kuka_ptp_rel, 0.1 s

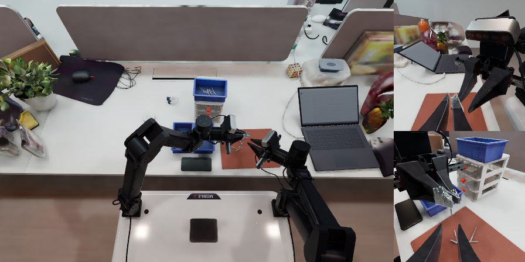R joints -5 42 10 10 -53 -19, 237 -185 144, 61 75 -25, 77 -63 -1, 21. L joints -49 115 57 56 42 3, 258 -156 171, 0 -100 -2, -100 0 2, 2. Camera -155 44 937, 49 0 -87, 0 -100 0

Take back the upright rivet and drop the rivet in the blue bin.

R: PTP_REL {A1 2.71, A2 2.58, A3 -0.02, A4 3.56, A5 2.56, A6 1.41}
R: GRIP(22.0)
L: GRIP(0.0)
